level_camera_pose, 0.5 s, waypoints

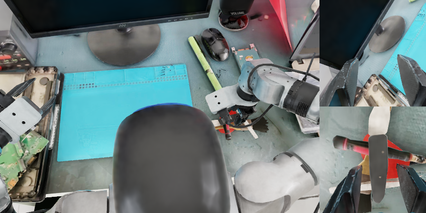R 192 644 265, -8 98 -17, -25 14 96, 38. L -236 470 249, 40 28 87, 60 64 -48, 43. Camera 682, 0 91 42, 100 0 0
R548661316492598483475514596038 L441617312540528587560564452043

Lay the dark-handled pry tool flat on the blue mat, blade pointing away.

R548661316493598484475514596000 L441617312540528587560564452042
